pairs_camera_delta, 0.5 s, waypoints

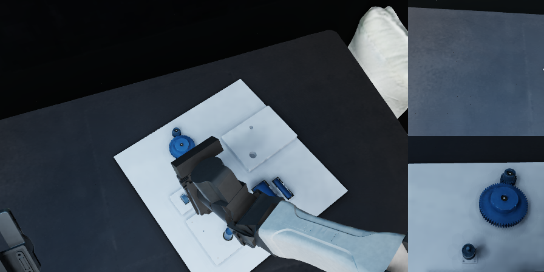R -14 117 755, -46 -23 85, 80 -52 29, 28. L -298 180 520, -27 -28 92, 92 -34 17, 74. Camera 755, 1 -46 -89

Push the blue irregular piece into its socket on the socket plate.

R: position x=+40 y=-11 z=-95 rotation rx=+0.8 ry=+0.1 rz=-0.4 | L: position x=+0 y=+0 z=+0 rotation rx=+0.0 ry=+0.1 rz=+0.1
